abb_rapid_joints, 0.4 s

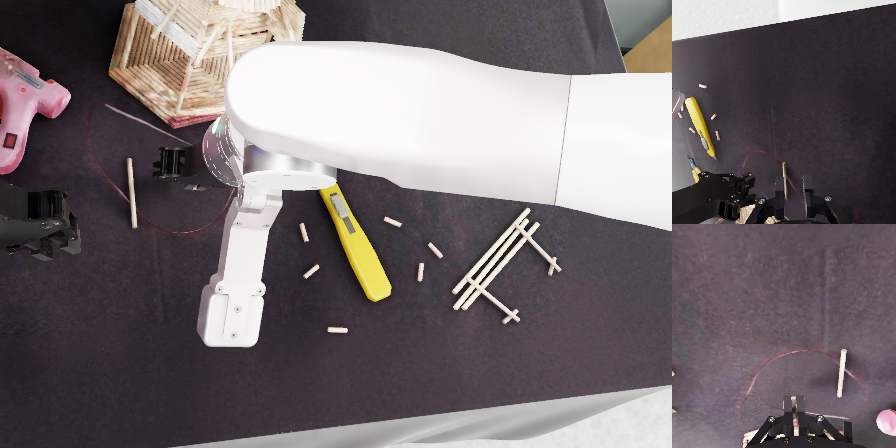R joints 88 3 -118 -71 -15 -8 53, 464 44 34, 26 5 -96, 7 100 7, 3. L joints -70 61 88 -93 37 -54 -26, 385 170 88, 0 -57 -82, 0 82 -57, 17. Camera 159 184 709, 34 -35 -87, -13 -94 32
T_ROB_R: MoveAbsJ [88.4,3.0,-118.2,-71.4,-15.4,-7.5,53.1], vmax, fine, tool0;
T_ROB_R: g_MoveTo 3.4;
T_ROB_L: MoveAbsJ [-70.0,61.5,88.3,-92.9,37.4,-54.1,-26.3], vmax, fine, tool0;
T_ROB_L: g_MoveTo 17.4;

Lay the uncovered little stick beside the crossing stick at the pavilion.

T_ROB_R: MoveAbsJ [83.3,-1.6,-116.5,-64.7,-22.1,-11.2,52.1], vmax, fine, tool0;
T_ROB_R: g_MoveTo 0.0;
T_ROB_L: g_MoveTo 18.2;
